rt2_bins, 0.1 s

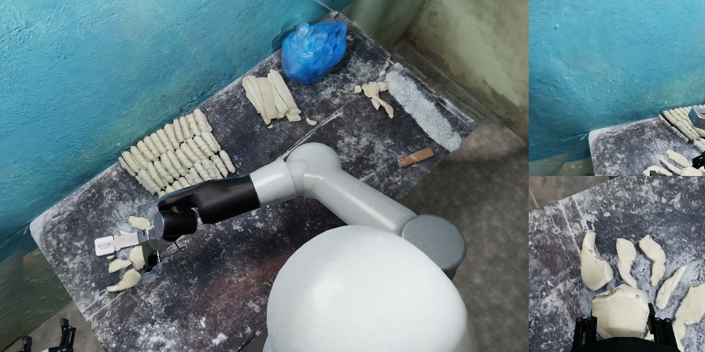R 458 222 68, 24 52 -82, 91 -43 0, 56. L 395 432 249, 93 -25 -28, -26 -97 0, 69. Camera 133 59 1021, 27 -24 -93, -66 -75 0

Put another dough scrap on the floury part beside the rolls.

0 128 128 116 128 128 128 55 128 128 128 128 128 128 0
